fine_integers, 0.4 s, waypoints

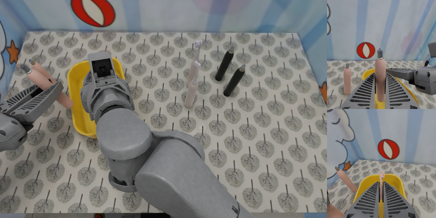R 512 93 120, 81 25 -53, 19 -97 -17, 8. L 450 185 172, 78 -52 -35, -47 -85 23, 26. Base. Camera 177 -28 580, 40 -7 -91, -16 -99 1
51180,9321,11970,-25536,-1291,-13646,822,45039,18479,17174,22270,-3898,14261,2565,0,0,0

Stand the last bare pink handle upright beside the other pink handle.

51392,11323,7042,-26560,-484,-12557,0,46491,23283,14111,23423,-3807,15851,0,-7,25,-1
